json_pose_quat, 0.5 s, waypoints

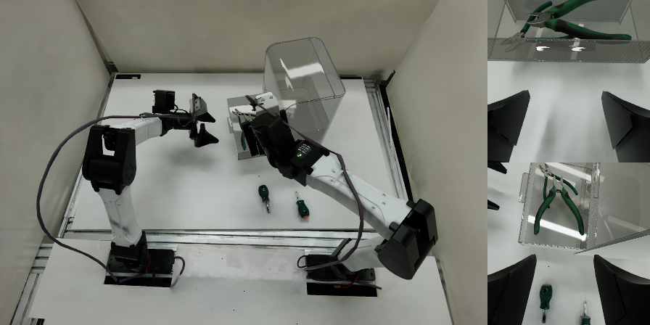R 325 -67 238, 84 18 -51, 30 -94 15, 68. L 444 110 97, 20 -93 -31, -98 -22 2, 87. Camera -130 -24 913, 47 2 -88, 3 -100 -1
{"right": {"position": [0.325, -0.067, 0.238], "rotation": [0.010, -0.853, -0.169, -0.493], "gripper": 0.068}, "left": {"position": [0.444, 0.110, 0.097], "rotation": [0.373, 0.637, -0.502, 0.451], "gripper": 0.087}}

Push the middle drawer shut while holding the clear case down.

{"right": {"position": [0.303, -0.159, 0.309], "rotation": [0.068, -0.810, -0.145, -0.565], "gripper": 0.036}, "left": {"position": [0.443, 0.110, 0.096], "gripper": 0.088}}
